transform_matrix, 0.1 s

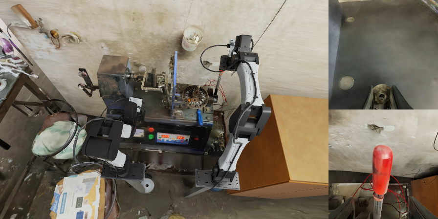R 521 -244 570, 62 0 -78, 0 -100 0, 54. L 339 198 368, 81 -8 -57, -10 -99 0, 19. Camera -150 33 1266, 48 2 -88, 8 -100 2
right matrix: 0.783 0.001 0.622 0.521 0.000 -1.000 0.002 -0.244 0.622 -0.002 -0.783 0.570; gripper: 0.054
left matrix: 0.571 -0.100 0.815 0.339 -0.055 -0.995 -0.084 0.198 0.819 0.003 -0.574 0.368; gripper: 0.019

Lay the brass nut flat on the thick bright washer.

right matrix: 0.783 0.003 0.622 0.521 0.001 -1.000 0.004 -0.244 0.622 -0.002 -0.783 0.570; gripper: 0.055
left matrix: 0.587 -0.092 0.805 0.336 -0.051 -0.996 -0.076 0.199 0.808 0.004 -0.589 0.363; gripper: 0.013
